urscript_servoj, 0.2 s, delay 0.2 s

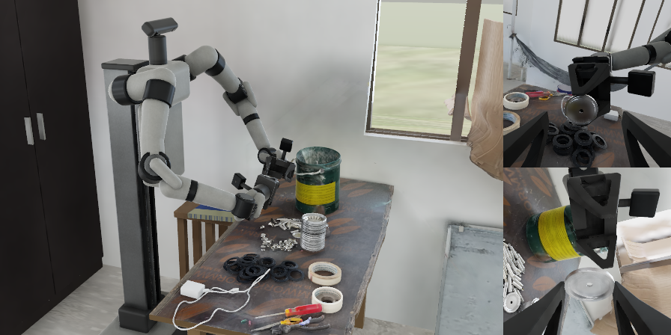R joints -13 35 -36 -87 -58 -59 7, 380 21 218, 8 99 -8, 30 5 95, 40. L joints -25 55 -68 -82 71 -44 -66, 371 90 237, 15 -98 15, -97 -11 22, 63. Camera 908 -1658 924, -32 88 -34, 94 34 0
servoj([-0.2237, 0.6027, -0.6296, -1.5267, -1.0165, -1.0294, 0.1212]) # right
rq_move(142) # right
servoj([-0.4418, 0.9515, -1.1887, -1.4368, 1.2324, -0.7622, -1.1547]) # left
rq_move(76) # left

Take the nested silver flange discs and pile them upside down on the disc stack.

servoj([-0.1738, 0.5823, -0.5758, -1.5369, -1.0281, -1.0729, 0.0837]) # right
rq_move(160) # right
servoj([-0.4034, 0.8824, -1.1817, -1.4078, 1.2359, -0.7554, -1.1322]) # left
rq_move(68) # left
